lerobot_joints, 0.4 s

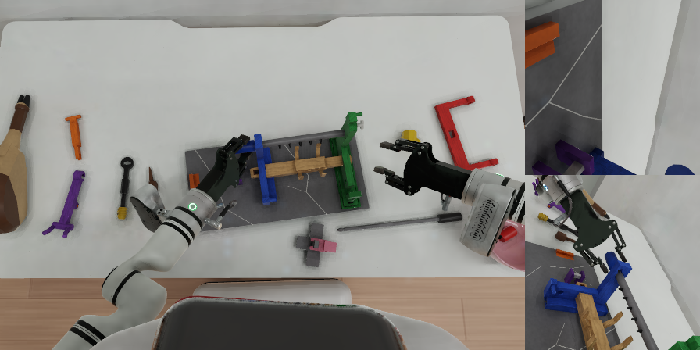R joints -4 84 -103 -76 122 58 -137, 321 -204 178, 46 75 -48, 82 -16 55, 39. L joints 11 -117 132 79 164 -5 -285, 362 50 112, 77 -50 -40, 50 8 86, 34. Camera 145 3 861, 22 1 -98, -2 -100 -2
{"right_j1.pos": -3.8, "right_j2.pos": 84.2, "right_j3.pos": -103.1, "right_j4.pos": -75.7, "right_j5.pos": 122.4, "right_j6.pos": 58.2, "right_j7.pos": -137.2, "right_grip.pos": 66, "left_j1.pos": 10.6, "left_j2.pos": -117.0, "left_j3.pos": 132.4, "left_j4.pos": 79.5, "left_j5.pos": 164.4, "left_j6.pos": -5.3, "left_j7.pos": -285.3, "left_grip.pos": 57}

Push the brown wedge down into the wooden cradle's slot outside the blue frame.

{"right_j1.pos": -3.8, "right_j2.pos": 84.2, "right_j3.pos": -103.1, "right_j4.pos": -75.7, "right_j5.pos": 122.4, "right_j6.pos": 58.2, "right_j7.pos": -137.2, "right_grip.pos": 68, "left_j1.pos": 13.1, "left_j2.pos": -115.0, "left_j3.pos": 133.4, "left_j4.pos": 82.4, "left_j5.pos": 165.0, "left_j6.pos": -5.4, "left_j7.pos": -284.7, "left_grip.pos": 61}
